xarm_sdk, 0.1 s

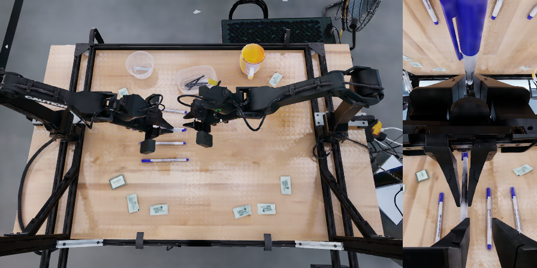R -4 35 162, 3 80 -60, 100 -4 0, 20. L -23 91 134, -2 -75 -66, 100 -2 0, 8. Camera -309 -17 972, 31 1 -95, 1 -100 -1
right.set_servo_cartesian([-4.1, 35.3, 162.5, 180.0, -53.2, 87.9])
right.set_gripper_position(212)
left.set_servo_cartesian([-23.2, 91.0, 134.3, 179.8, 48.8, 88.4])
left.set_gripper_position(86)

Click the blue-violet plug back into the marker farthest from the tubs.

right.set_gripper_position(221)
left.set_servo_cartesian([-70.1, 80.6, 92.6, 179.9, 48.7, 87.0])
left.set_gripper_position(0)
